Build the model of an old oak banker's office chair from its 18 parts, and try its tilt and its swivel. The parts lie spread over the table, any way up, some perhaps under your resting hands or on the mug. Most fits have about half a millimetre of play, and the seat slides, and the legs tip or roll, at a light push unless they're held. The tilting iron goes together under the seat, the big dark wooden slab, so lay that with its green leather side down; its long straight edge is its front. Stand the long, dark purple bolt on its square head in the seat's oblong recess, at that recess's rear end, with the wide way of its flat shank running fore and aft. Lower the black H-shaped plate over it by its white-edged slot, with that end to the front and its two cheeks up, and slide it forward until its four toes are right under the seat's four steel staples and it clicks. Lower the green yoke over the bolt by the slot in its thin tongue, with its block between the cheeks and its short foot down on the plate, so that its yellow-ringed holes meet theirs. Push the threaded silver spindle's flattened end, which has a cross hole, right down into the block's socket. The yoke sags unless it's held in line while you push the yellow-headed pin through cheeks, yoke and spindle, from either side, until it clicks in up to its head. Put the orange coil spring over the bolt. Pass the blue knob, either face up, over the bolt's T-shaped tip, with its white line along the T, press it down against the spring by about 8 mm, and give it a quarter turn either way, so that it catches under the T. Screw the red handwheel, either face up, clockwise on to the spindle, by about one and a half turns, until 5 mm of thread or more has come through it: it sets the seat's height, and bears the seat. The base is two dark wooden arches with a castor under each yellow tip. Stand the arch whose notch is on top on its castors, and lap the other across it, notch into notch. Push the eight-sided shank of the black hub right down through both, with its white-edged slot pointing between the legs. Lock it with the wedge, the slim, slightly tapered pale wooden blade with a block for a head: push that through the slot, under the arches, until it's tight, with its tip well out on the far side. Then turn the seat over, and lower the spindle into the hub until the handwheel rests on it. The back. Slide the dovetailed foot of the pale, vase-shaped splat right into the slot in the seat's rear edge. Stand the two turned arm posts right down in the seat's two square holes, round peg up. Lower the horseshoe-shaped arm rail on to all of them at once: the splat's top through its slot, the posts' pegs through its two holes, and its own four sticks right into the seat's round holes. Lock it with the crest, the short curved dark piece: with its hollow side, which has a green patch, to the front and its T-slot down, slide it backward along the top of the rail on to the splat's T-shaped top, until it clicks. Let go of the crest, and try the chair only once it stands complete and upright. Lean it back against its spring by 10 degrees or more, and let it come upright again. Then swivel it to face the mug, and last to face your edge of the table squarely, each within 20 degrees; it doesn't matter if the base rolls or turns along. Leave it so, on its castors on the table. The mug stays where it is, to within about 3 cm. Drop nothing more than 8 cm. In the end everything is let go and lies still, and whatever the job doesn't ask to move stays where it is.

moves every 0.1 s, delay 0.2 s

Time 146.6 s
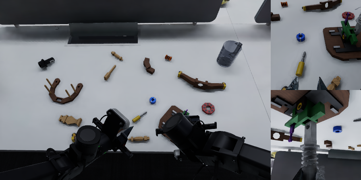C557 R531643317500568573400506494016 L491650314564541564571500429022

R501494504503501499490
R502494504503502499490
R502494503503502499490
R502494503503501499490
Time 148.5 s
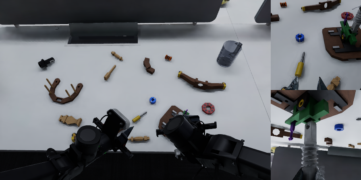C557 R531643318500565576400507494016 L491650314565541564570500429022

R501498501
R501498502
R501498502
R501498502
R501498501
R501498501
R501498501
R502498502
R502500502
R501502502
R501501502
R501499502
R501499501
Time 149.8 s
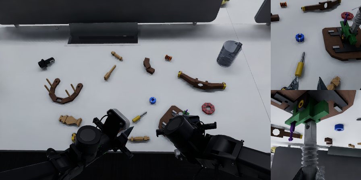C557 R531643318500564576400507494016 L491650314565541564570500429022

hold
R501499501
R501498502
R501498502
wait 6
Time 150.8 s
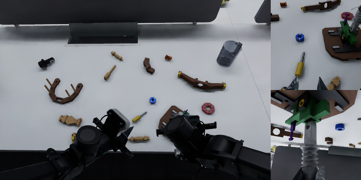C557 R532643318500564577400507494016 L491650314565541564570500429022

hold
hold
R501500501
hold
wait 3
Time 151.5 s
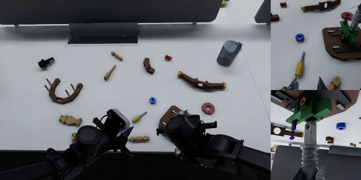C557 R532643319501563577400508495016 L491650314565541564570500429022

R499501499
R499501498
hold
hold
hold
hold
hold
hold
hold
R499500500
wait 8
R500502500
R500504500
R500506501
R500507501
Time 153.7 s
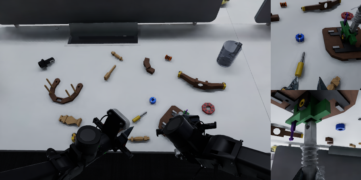C557 R532643318501564577400508494016 L491650314565541564570500429022

R500504501
hold
hold
hold
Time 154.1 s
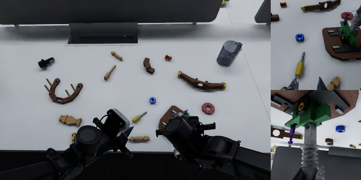C557 R532645318501564577400508495016 L491650314565541564570500429022

R500506501
R501511501
R501513501
R500512501
R499509501
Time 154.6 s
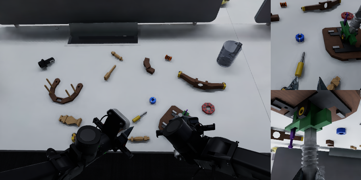C557 R532647319501563577400508495016 L491650314565541564570500429022

R499508500
R499507500
R499508500
R499508501
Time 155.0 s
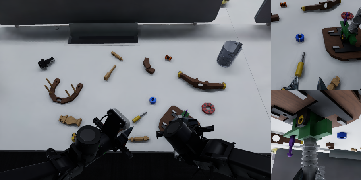C557 R532650319501563578400508495016 L491650314565541564570500429022

R499505500
R499502500
R499501499
R499500499
